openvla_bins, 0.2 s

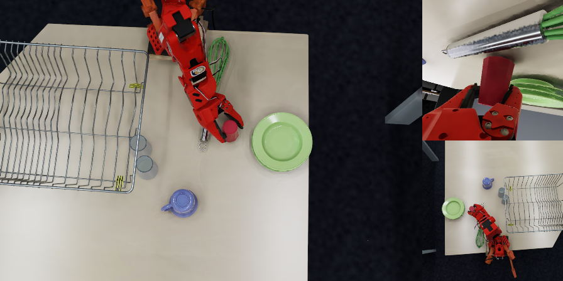R 42 -19 1255, 38 79 48, 76 -56 33, 34. Camera 1262, 1 -22 -98

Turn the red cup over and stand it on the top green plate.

129 127 116 125 129 128 0
